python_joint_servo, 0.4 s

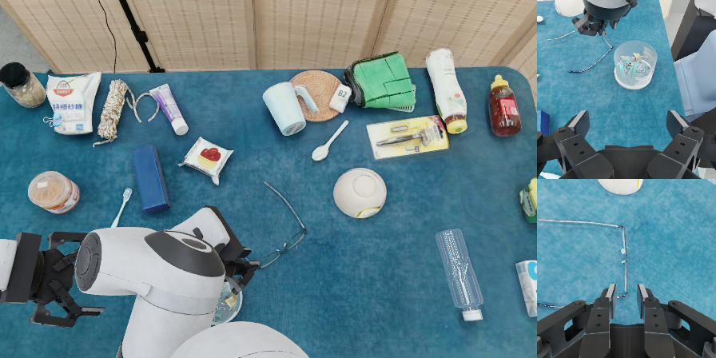R joints 60 15 -9 -130 -31 123 75, 360 53 101, 20 -50 -84, -76 -63 19, 24. L joints 9 -21 25 -163 -33 119 93, 289 287 164, 6 -67 -74, -99 -10 0, 85. Camera 242 -13 828, 36 5 -93, 10 -100 -2
right.servo_j([1.051, 0.266, -0.160, -2.261, -0.536, 2.154, 1.318])
right.gripper.move(0.024)
left.servo_j([0.157, -0.367, 0.439, -2.847, -0.576, 2.078, 1.627])
left.gripper.move(0.085)

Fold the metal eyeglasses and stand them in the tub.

right.servo_j([1.023, 0.316, -0.174, -2.283, -0.568, 2.234, 1.331])
